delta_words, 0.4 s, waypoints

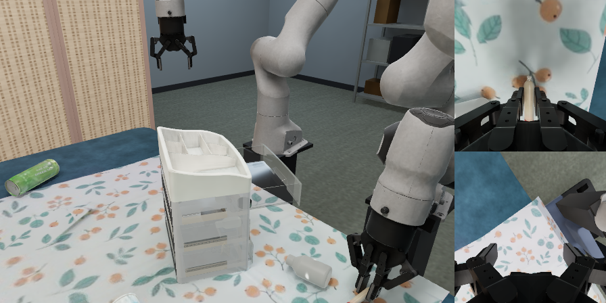R -170 220 1137, 2 100 -1, 100 -2 9, 85. L 261 494 477, -19 98 -12, 59 2 -81, 14. Camera 527, 0 42 91, 100 0 0

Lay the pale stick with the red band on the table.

R right 0 L right 5 down 10 cw 1 tipright 1 close 14
